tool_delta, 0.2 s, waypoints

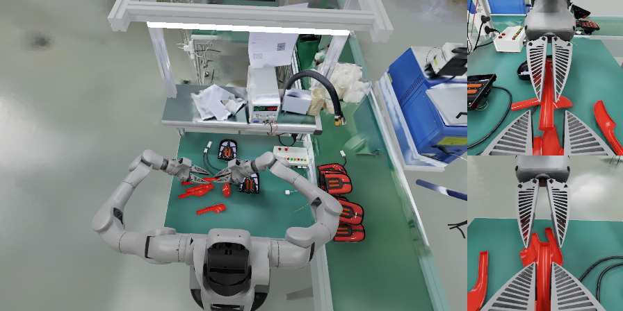R -73 1279 616, -79 61 1, 1 0 100, 20. L -129 1271 615, 79 61 0, 1 -1 -100, 45. Camera 1384, 1 86 51, 100 -1 0

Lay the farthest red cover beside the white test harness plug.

R498500500500499500480 L500497507500500501501
